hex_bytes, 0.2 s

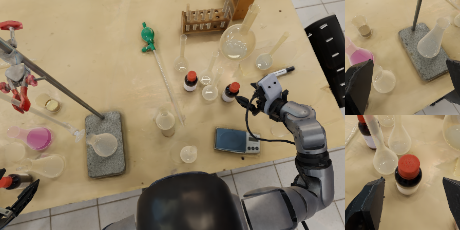R 227 577 240, -51 57 64, 79 1 62, 62. L -340 461 -14, 22 60 77, 97 -2 -26, 80. Camera 691, 0 96 27, 100 0 0

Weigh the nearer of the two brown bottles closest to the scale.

80E7ED8DC80280A80137B800800800800800800000
